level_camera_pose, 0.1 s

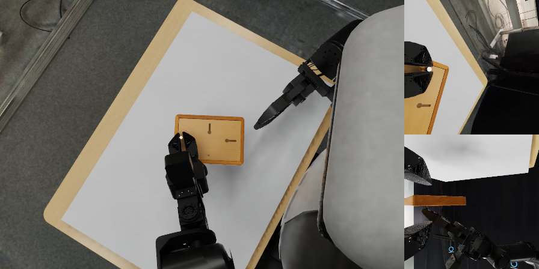R 141 881 197, -76 0 -64, 0 -100 0, 60. L -50 851 160, -14 58 80, 98 -6 21, 6. Camera 1025, 0 98 19, 100 0 0
R535720299424500436500400500060 L488713290486558580598494521006

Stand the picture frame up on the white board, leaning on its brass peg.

R530721295424500436501400499045 L488713290486558581598494521000
